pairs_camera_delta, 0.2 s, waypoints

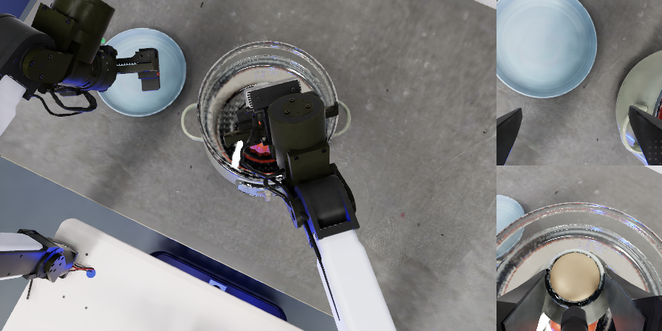R 32 -103 610, -20 -60 78, 97 -26 5, 46. L -199 -142 635, 15 -10 98, 99 -4 -15, 88. Camera 805, 0 -16 -99

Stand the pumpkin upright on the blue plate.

R: position x=+31 y=+19 z=-4 rotation rx=-0.1 ry=+0.2 rz=+2.2 grip=-46 | L: position x=+0 y=+0 z=+0 rotation rx=-0.1 ry=+0.1 rz=+0.0 grip=+1
